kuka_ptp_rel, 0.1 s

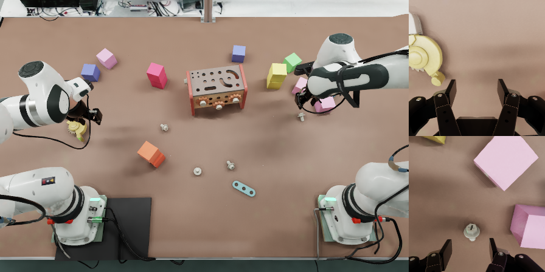R joints -21 7 36 -143 -7 140 5, 408 -417 87, -15 -5 -99, 26 -97 1, 57. L joints 13 -25 -22 -169 -19 144 9, 311 493 123, -3 -5 -100, -1 -100 5, 63. Camera -87 27 1040, 35 0 -94, 0 -100 0

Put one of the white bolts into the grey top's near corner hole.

R: GRIP(56.1)
L: PTP_REL {A1 1.94, A2 0.43, A3 -0.47, A4 0.10, A5 0.71, A6 0.08, A7 -2.63}
L: GRIP(62.1)
